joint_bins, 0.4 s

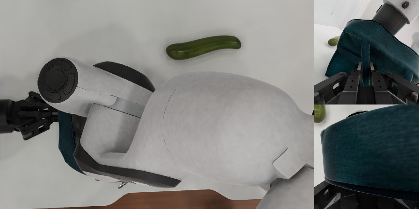R joints 13 12 30 -139 -31 144 115, 358 62 89, 11 -17 -98, -99 1 -11, 43. L joints 5 34 22 -140 -69 78 99, 339 176 107, 2 -100 -4, -84 -4 55, 12. Camera 142 -23 1010, 22 -1 -97, -5 -100 0

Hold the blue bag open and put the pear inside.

128 128 128 128 128 128 128 128 128 128 128 128 128 128 128 0
